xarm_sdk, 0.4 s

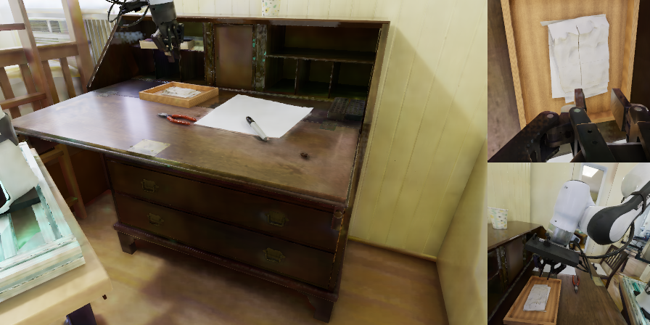R 547 267 139, 19 7 -98, 92 34 20, 26. Camera 42 -672 302, 58 67 -47, 76 -65 1
arm.set_servo_cartesian([547.3, 267.1, 139.5, 168.3, 0.3, 110.3])
arm.set_gripper_position(260)

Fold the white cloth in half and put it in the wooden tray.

arm.set_servo_cartesian([536.2, 264.3, 139.2, 170.3, -0.2, 111.5])
arm.set_gripper_position(254)
